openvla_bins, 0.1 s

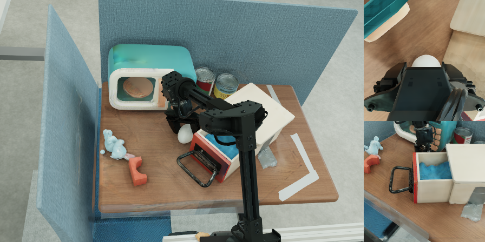R 12 22 929, 23 74 63, 87 12 -47, 50. Camera 749, 14 -63 -76

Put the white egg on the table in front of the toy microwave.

128 129 128 128 128 128 202
